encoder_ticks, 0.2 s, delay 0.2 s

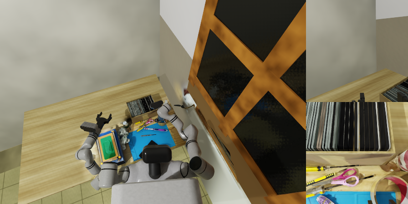R joints 71 111 -91 -64 -146 -99 201, 446 -59 82, 25 8 -97, 33 -94 0, 34. L joints -4 -111 38 123 111 81 -150, 418 329 276, 93 -24 -27, -26 -96 -4, 64. Camera -171 -7 1317, 54 -1 -84, -5 -100 -3
2861,3315,1009,1324,383,925,4336,34,2008,783,2478,3450,3310,2968,340,64

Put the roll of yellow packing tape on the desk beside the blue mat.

2874,3339,955,1444,394,1047,4326,34,2008,783,2478,3450,3310,2968,340,64
